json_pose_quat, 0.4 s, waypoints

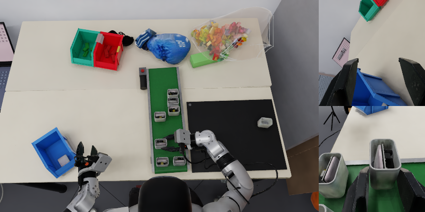R 265 0 71, -4 95 -31, 100 4 -1, 29. L 243 273 124, 94 22 -24, -7 -58 -81, 50. Camera 30 8 1008, 39 1 -92, 0 -100 -1
{"right": {"position": [0.265, 0.000, 0.071], "rotation": [0.424, -0.563, -0.582, -0.404], "gripper": 0.029}, "left": {"position": [0.243, 0.273, 0.124], "rotation": [0.352, -0.732, 0.293, -0.505], "gripper": 0.050}}

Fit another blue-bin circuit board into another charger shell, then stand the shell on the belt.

{"right": {"position": [0.263, 0.000, 0.055], "rotation": [0.429, -0.559, -0.582, -0.404], "gripper": 0.016}, "left": {"position": [0.223, 0.343, 0.114], "rotation": [0.196, -0.878, -0.045, -0.435], "gripper": 0.045}}
